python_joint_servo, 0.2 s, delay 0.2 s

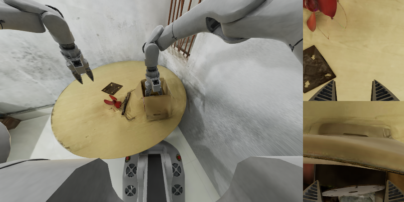R joints 62 2 -138 -64 14 53 53, 474 -4 107, -7 -8 -99, -23 97 -6, 103. L joints -71 67 124 -85 13 -37 -78, 552 479 225, 17 26 -95, -61 79 11, 58. Base. Head 0 50. Camera 45 25 598, 64 -1 -77, -1 -100 1
right.servo_j([1.080, 0.030, -2.403, -1.119, 0.251, 0.920, 0.923])
right.gripper.move(0.103)
left.servo_j([-1.242, 1.177, 2.170, -1.487, 0.219, -0.642, -1.358])
left.gripper.move(0.058)
base.move(0.000, 0.000, 0.000)
head.move(0.000, 0.878)

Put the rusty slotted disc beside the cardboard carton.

right.servo_j([1.316, -0.120, -2.315, -1.357, 0.281, 0.815, 0.964])
right.gripper.move(0.097)
left.gripper.move(0.060)
head.move(0.000, 0.876)
